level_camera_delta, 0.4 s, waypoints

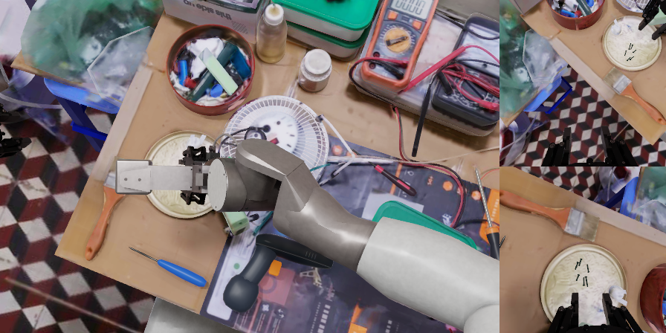R -105 1022 234, -39 89 24, 6 -24 97, 30. L -346 924 279, 47 85 24, 45 0 -89, 37. Camera 1097, 0 97 23, 100 0 0

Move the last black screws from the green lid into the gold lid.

R577435493491528515501 L500500500500500500501
